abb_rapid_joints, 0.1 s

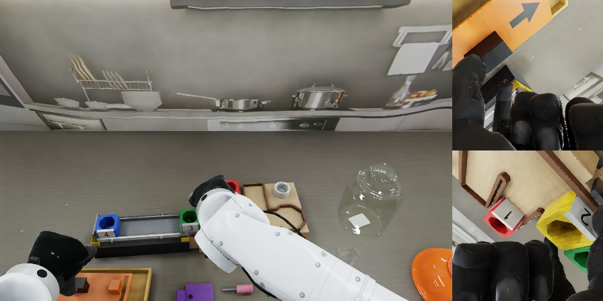R joints -56 -77 29 -81 -85 14 42, 509 20 79, 0 0 -100, -99 -14 0, 52, tips -31 -122 179, -33 -191 180, -13 -137 112, 2 -131 102, 13 -132 90. L joints 92 -22 -47 -123 74 36 -33, 364 269 88, 6 -1 -100, 100 6 6, 32, tips -2 130 183, -4 177 182, 2 139 117, 13 138 107, 27 128 86. Camera 73 -8 682, 73 0 -68, 1 -100 1
T_ROB_R: MoveAbsJ [-55.8,-76.6,29.0,-81.3,-84.7,14.2,42.1], vmax, fine, tool0;
T_ROB_R: g_MoveTo 52.0;
T_ROB_R: Set_thumb [-30.8,-122.2,179.0];
T_ROB_R: Set_index [-33.2,-191.4,180.0];
T_ROB_R: Set_middle [-13.0,-136.6,112.2];
T_ROB_R: Set_ring [1.5,-130.9,102.4];
T_ROB_R: Set_little [12.8,-132.0,90.2];
T_ROB_L: MoveAbsJ [92.3,-21.9,-46.5,-123.5,73.8,36.5,-32.6], vmax, fine, tool0;
T_ROB_L: g_MoveTo 31.8;
T_ROB_L: Set_thumb [-2.1,130.2,183.5];
T_ROB_L: Set_index [-3.7,176.7,181.9];
T_ROB_L: Set_middle [2.1,139.2,117.0];
T_ROB_L: Set_ring [13.1,138.1,106.6];
T_ROB_L: Set_little [26.7,128.3,86.4];

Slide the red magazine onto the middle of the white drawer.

T_ROB_R: MoveAbsJ [-54.7,-76.1,29.7,-82.3,-83.9,13.0,43.5], vmax, fine, tool0;
T_ROB_R: g_MoveTo 55.3;
T_ROB_R: Set_index [-33.1,-191.2,180.0];
T_ROB_L: g_MoveTo 34.2;
T_ROB_L: Set_thumb [-1.9,130.2,183.5];
T_ROB_L: Set_index [-3.3,176.0,181.7];
